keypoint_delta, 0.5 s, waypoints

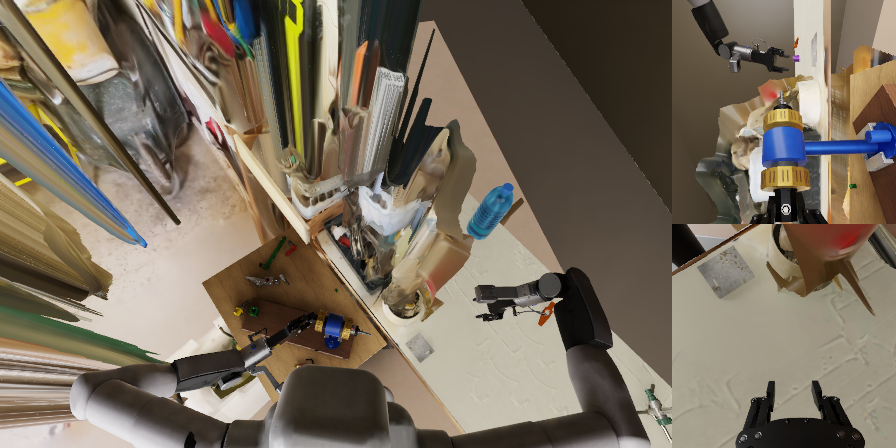R 433 1128 324, -43 90 5, 0 -5 100, 42. L -60 1103 284, 84 1 54, -1 100 -1, 24. Camera 1202, 1 88 47, 100 -1 0

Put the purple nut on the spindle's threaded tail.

R518497511524509502521510493 L500500500500476500500524500
